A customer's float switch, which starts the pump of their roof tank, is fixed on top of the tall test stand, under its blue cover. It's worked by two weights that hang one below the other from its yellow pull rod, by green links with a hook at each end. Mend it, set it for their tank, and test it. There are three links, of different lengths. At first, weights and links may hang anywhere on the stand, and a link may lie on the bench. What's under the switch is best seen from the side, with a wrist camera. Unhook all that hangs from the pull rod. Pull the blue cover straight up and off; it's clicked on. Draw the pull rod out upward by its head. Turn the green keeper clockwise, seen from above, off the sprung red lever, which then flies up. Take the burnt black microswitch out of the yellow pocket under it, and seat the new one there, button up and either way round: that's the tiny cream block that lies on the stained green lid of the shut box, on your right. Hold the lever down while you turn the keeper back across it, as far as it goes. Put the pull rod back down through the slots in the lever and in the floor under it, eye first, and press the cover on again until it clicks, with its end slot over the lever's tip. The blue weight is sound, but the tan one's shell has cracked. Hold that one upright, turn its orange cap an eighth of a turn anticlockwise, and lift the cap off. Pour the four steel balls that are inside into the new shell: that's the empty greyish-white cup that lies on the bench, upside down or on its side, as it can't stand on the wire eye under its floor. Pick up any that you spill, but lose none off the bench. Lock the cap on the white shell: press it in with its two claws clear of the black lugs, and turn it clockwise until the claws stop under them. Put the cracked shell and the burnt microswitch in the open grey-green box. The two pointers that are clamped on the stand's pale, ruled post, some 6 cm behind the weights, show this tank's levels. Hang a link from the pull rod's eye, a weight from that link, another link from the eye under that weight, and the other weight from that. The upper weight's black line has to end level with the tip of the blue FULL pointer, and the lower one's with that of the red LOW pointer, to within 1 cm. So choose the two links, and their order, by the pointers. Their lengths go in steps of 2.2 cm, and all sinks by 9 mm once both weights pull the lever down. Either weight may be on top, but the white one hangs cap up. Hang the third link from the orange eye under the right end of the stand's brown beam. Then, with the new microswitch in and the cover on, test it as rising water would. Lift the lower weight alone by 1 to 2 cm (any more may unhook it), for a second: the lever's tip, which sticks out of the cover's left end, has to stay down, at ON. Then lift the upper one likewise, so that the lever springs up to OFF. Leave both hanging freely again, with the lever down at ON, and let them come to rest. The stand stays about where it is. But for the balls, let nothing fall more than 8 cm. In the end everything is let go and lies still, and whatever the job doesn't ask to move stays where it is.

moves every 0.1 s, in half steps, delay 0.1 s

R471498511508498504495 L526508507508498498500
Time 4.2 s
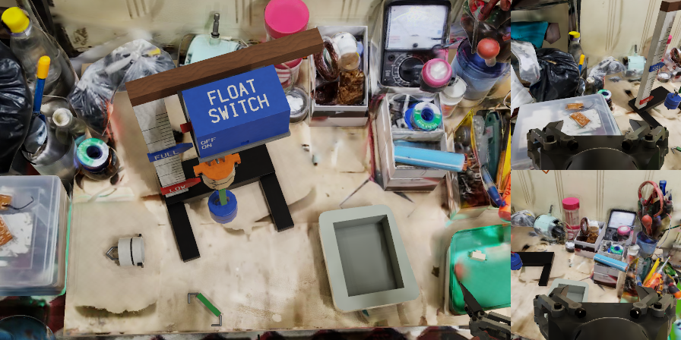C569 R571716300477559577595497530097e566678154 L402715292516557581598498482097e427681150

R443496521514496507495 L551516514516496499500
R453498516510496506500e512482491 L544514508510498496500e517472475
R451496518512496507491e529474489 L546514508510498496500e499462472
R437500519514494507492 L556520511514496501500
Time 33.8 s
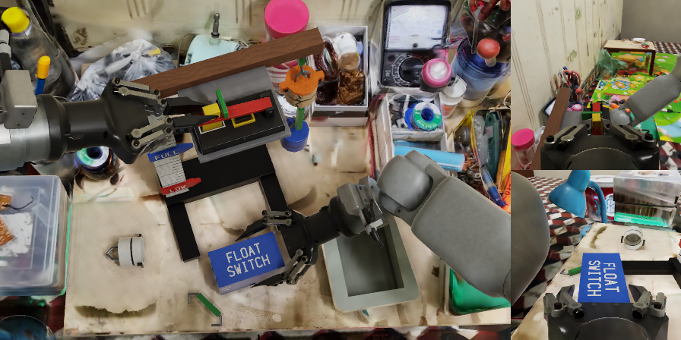C569 R490777314417549473468499595080e587682273 L484679337586541531534500406012e358648248

L500500500500500500489
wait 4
R524478507 L500480500
R547458516 L500458500
R557448525504498498500 L500446500
R549446520506496496500 L500446500
R529430513516488497488 L502446500
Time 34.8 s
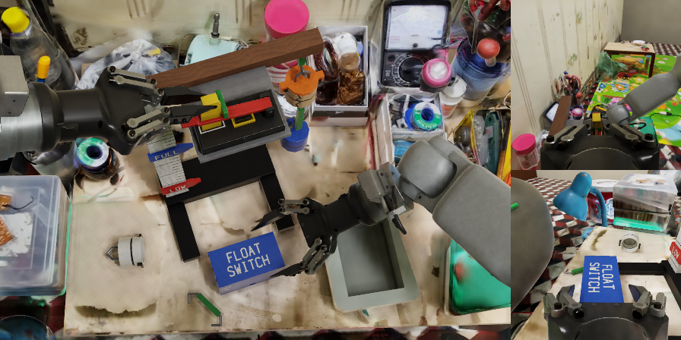C569 R499767317418550472466497594080e594677273 L484670337586541531534499406012e358646249

R520418511524480495488e542460492 L502444500
R511408513528476493482e540460494 L500444500
R507402514530476495488 L502444500
R507400512530476495482 L500446500e498470508
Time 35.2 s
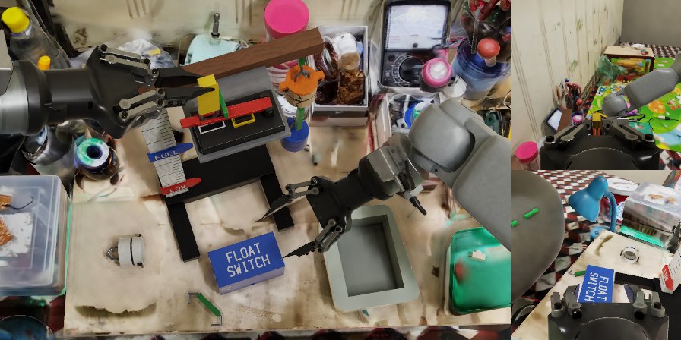C569 R502750320425559470451481585061e601668273 L484660337586541531534499406012e358643250

R512404509530476493488 L500446498e496466508
R510414508526478493483 L490472496
R510422508524480495488 L484492491
R508442504520484497492 L484500491
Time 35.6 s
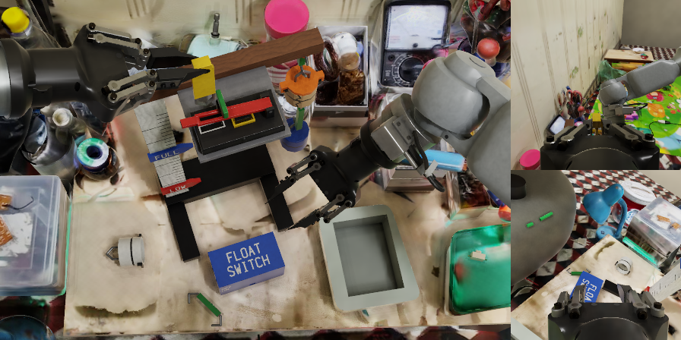C569 R503732322433568471437469571041e606659274 L482652337586541531534500406012e357639249

R508440504518484497488 L475510487
R510436504520482495489 L461520480e480478453
R506438510520486495493 L461526482e482476455
R506442506518486495488 L459528476
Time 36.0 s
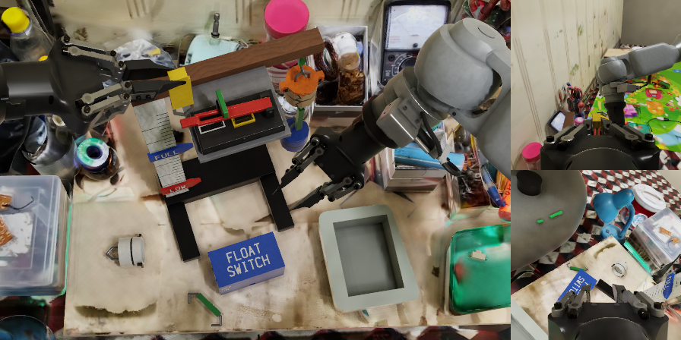C569 R505721323438573473429462560030e608654275 L476655334586540531534500406012e354636243

R508440506520484495489 L451534470
R508436508522484497492 L447540472
R508438508520484497489e510454506 L453544470
R506438508520484495491e506450510 L453548468498502500490
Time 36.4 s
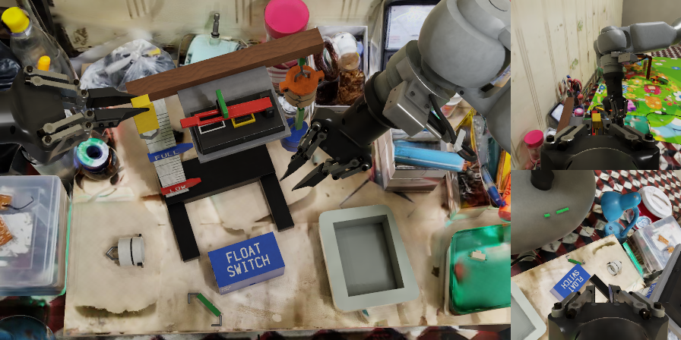C569 R506707325443579477421456543016e609647276 L465662329586540532534500406012e351633231

R506444506518484495494 L455548466
R498444506520482495495 L475530481
R487438513522482495500 L494512494
R481442513520484495500e489454522 L502502496
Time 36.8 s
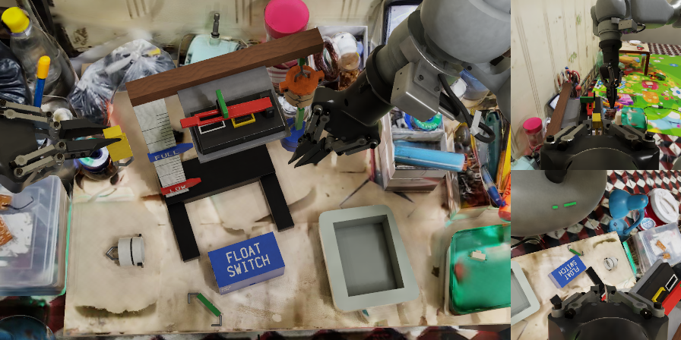C569 R506695328449584483415454527004e609639279 L459668325586540531534499406012e350631224

R471450515518484495496e483450527 L502502496
R465454516518482495500 L502502498
R461456516518482495500 L502502498
R459458520518486495500 L502502496
